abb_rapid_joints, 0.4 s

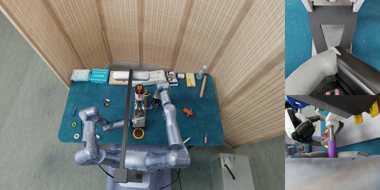R joints 92 -102 57 -2 94 73 -161, 417 -95 113, -69 51 -51, 58 -4 -81, 16, tips -8 104 113, -23 116 143, -29 85 92, -45 83 82, -60 78 70. L joints -73 -97 15 -87 78 58 64, 328 -1 61, 41 0 -91, 2 -100 1, 56, tips -1 85 126, 15 131 146, 19 65 66, 34 65 59, 50 71 53. Camera -83 -48 1322, 46 2 -89, 5 -100 0
T_ROB_R: MoveAbsJ [91.8,-102.0,56.8,-2.1,93.9,73.4,-160.6], vmax, fine, tool0;
T_ROB_R: g_MoveTo 15.8;
T_ROB_R: Set_thumb [-8.5,104.4,112.6];
T_ROB_R: Set_index [-22.7,116.0,143.2];
T_ROB_R: Set_middle [-29.5,84.8,92.0];
T_ROB_R: Set_ring [-45.0,82.8,82.1];
T_ROB_R: Set_little [-60.0,78.1,70.3];
T_ROB_L: MoveAbsJ [-72.8,-97.4,15.4,-87.1,77.9,58.4,63.7], vmax, fine, tool0;
T_ROB_L: g_MoveTo 55.8;
T_ROB_L: Set_thumb [-0.7,85.4,125.8];
T_ROB_L: Set_index [14.8,131.2,146.1];
T_ROB_L: Set_middle [18.7,65.1,66.2];
T_ROB_L: Set_ring [33.8,65.4,59.1];
T_ROB_L: Set_little [50.0,71.2,53.3];

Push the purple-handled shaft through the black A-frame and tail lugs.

T_ROB_R: MoveAbsJ [92.2,-102.3,56.6,-1.2,94.7,73.3,-161.1], vmax, fine, tool0;
T_ROB_R: g_MoveTo 0.0;
T_ROB_R: Set_thumb [-8.4,104.3,113.1];
T_ROB_R: Set_index [-22.7,115.4,143.0];
T_ROB_L: MoveAbsJ [-72.8,-97.4,15.4,-87.2,77.8,58.4,63.8], vmax, fine, tool0;
T_ROB_L: g_MoveTo 10.8;
T_ROB_L: Set_thumb [-0.6,85.0,126.3];
T_ROB_L: Set_index [14.8,130.8,146.1];
T_ROB_L: Set_middle [18.6,65.1,66.1];
T_ROB_L: Set_little [49.9,71.3,53.2];
